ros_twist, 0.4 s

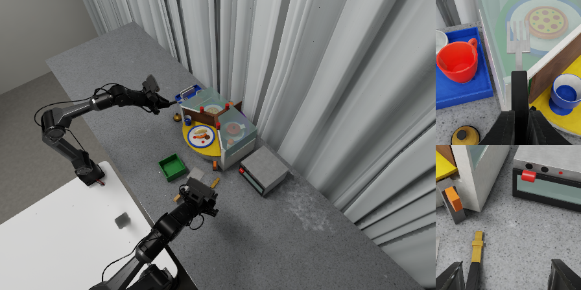R 307 -228 207, 77 24 -59, 30 -96 -1, 49. L 422 206 217, 76 -21 -62, -26 -96 1, 10. Camera 111 -516 1065, 34 41 -84, 77 -64 0

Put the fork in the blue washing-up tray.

right_twist: {linear: {x: 0.000, y: 0.000, z: 0.000}, angular: {x: 0.00, y: 0.00, z: 0.00}}
right_gripper: {position: 0.050}
left_twist: {linear: {x: 0.086, y: 0.110, z: -0.044}, angular: {x: 0.03, y: 0.17, z: 0.29}}
left_gripper: {position: 0.006}
